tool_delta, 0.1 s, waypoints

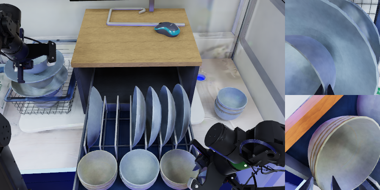R 162 633 348, -41 88 24, -70 -47 53, 22. L -359 504 647, -7 86 50, 11 50 -86, 5. Camera 741, 1 70 71, 100 -1 0

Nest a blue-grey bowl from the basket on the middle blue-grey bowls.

R495502478500500499501 L500497499501500500495
